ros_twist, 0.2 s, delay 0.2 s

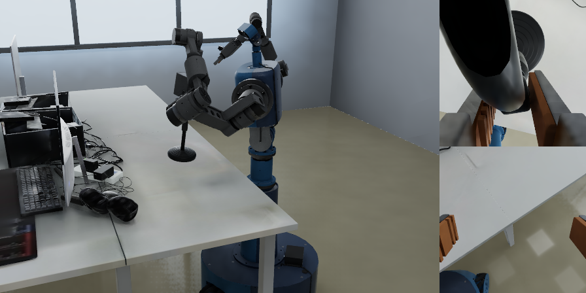R 326 -490 380, 71 1 -70, -1 -100 -3, 68. L 253 332 317, 18 1 -98, 85 -51 15, 17. Base. Head 24 41. Camera -263 1974 818, 21 -91 -34, -97 -23 0

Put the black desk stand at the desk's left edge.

right_twist: {linear: {x: -0.002, y: -0.001, z: 0.000}, angular: {x: 0.00, y: 0.00, z: 0.00}}
right_gripper: {position: 0.068}
left_twist: {linear: {x: 0.073, y: 0.361, z: -0.045}, angular: {x: 0.07, y: -0.12, z: 0.39}}
left_gripper: {position: 0.000}
cmd_vel: {linear: {x: 0.000, y: 0.000}, angular: {z: 0.00}}
head: {pan: 0.00, tilt: 0.00}
